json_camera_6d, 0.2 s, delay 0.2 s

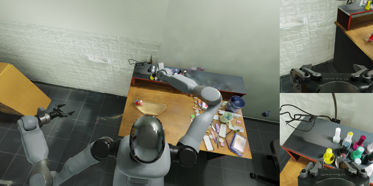R 134 -168 1336, -16 -12 98, 97 -18 14, 31. L -542 115 1134, 44 -26 86, 83 48 -28, 102. Camera 1321, 2 -52 -85
{"right": {"position": [0.134, -0.168, 1.336], "rotation": [-0.157, -0.976, -0.150, 0.975, -0.178, 0.136], "gripper": 0.031}, "left": {"position": [-0.542, 0.115, 1.134], "rotation": [0.345, -0.837, -0.424, 0.830, 0.483, -0.279], "gripper": 0.102}}

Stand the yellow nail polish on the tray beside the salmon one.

{"right": {"position": [0.131, -0.171, 1.351], "rotation": [-0.158, -0.976, -0.152, 0.975, -0.179, 0.135], "gripper": 0.030}, "left": {"position": [-0.542, 0.115, 1.134], "rotation": [0.345, -0.837, -0.424, 0.830, 0.483, -0.279], "gripper": 0.102}}
